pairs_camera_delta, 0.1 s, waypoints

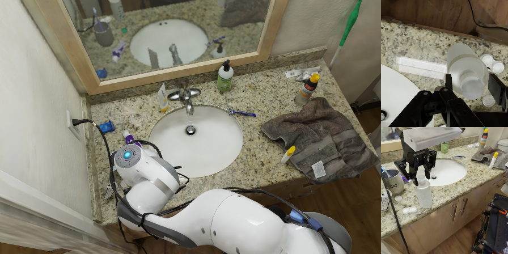R -148 231 1033, 3 47 88, -90 39 -18, 51. Camera 1172, 0 -45 -89

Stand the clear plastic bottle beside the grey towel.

position x=+0 y=+1 z=+2 rotation rx=+1.0 ry=-1.4 rz=+0.5 grip=-46
